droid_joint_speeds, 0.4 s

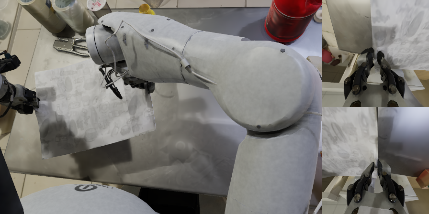R joints 29 -83 -31 -84 51 48 56, 406 -7 183, 1 0 -100, 23 -97 0, 9. L joints 115 40 -100 -115 -61 35 -39, 340 339 183, 1 0 -100, 30 -95 0, 9. Camera 158 -195 863, 26 19 -95, 8 -98 -18

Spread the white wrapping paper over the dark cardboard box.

[-0.09, -0.08, -0.13, 0.05, 0.14, -0.07, -0.21, 1.00, 0.26, -0.01, -0.05, 0.06, 0.00, -0.05, 0.18, 1.00]
